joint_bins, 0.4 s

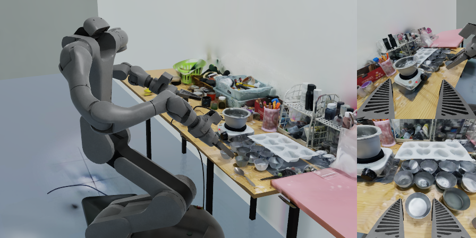R joints -41 -40 -56 -109 66 -54 -11, 579 52 30, 47 53 -71, 75 -66 0, 73. L joints 157 -2 -7 -167 13 24 -12, 362 253 158, 93 -2 -37, -12 -96 -26, 119. Camera 958 -1606 799, -32 88 -34, 94 34 0

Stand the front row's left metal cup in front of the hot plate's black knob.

128 128 129 128 128 128 129 128 128 128 128 128 128 128 128 253
